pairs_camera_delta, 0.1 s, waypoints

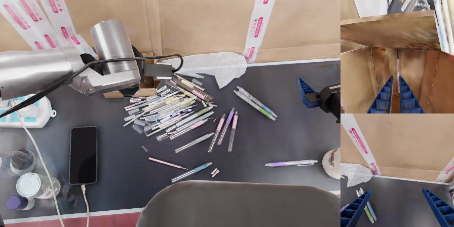R 360 -86 693, -16 -59 79, 98 -22 4, 101. L -113 -103 832, -1 0 100, 5 100 0, 11. Camera 797, 0 -30 -95

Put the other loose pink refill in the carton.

L: position x=+0 y=-9 z=-29 rotation rx=-0.2 ry=-0.4 rz=-0.1 grip=-1
